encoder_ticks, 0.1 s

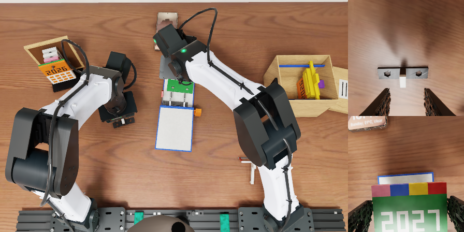R joints 35 124 98 -43 13 38, 438 -5 80, 40 -1 -92, -11 -99 -4, 80. L joints -15 102 63 -49 1 -30, 300 176 55, 0 -2 -100, 29 -96 2, 33. Camera 3 20 883, 34 0 -94, 0 -100 0
2444,3461,3162,1559,2197,2485,80,1876,3214,2762,1494,2064,1702,33

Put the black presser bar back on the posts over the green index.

2449,3478,3163,1560,2217,2484,39,1872,3213,2753,1495,2053,1696,32
